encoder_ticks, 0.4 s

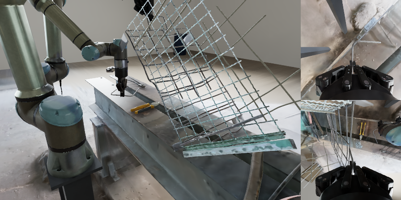R joints 111 -94 84 -107 -109 6, 505 -62 487, 51 -15 -85, -13 96 -25, 7. L joints 45 -83 127 -135 -90 2, 400 91 58, 0 0 -100, 73 69 0, 6. Camera -71 -892 472, 52 76 -39, 82 -57 0
3310,978,3006,829,803,2118,7,2557,1109,3490,515,1019,2071,6

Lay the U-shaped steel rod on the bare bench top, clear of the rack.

3310,978,3006,829,803,2118,0,2736,1102,3498,511,1020,1907,0
